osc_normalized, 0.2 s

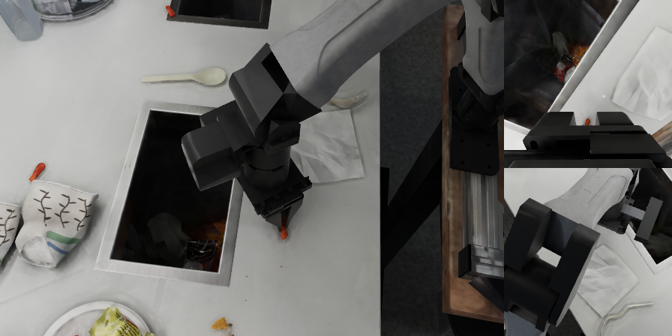R 277 241 13, -2 -1 -100, -78 -63 2, 6. Camera 273 495 650, 8 -46 -88, -98 -18 0

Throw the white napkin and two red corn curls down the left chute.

[0.093, -0.022, 0.094, 0.006, -0.062, 0.153, 0.88]
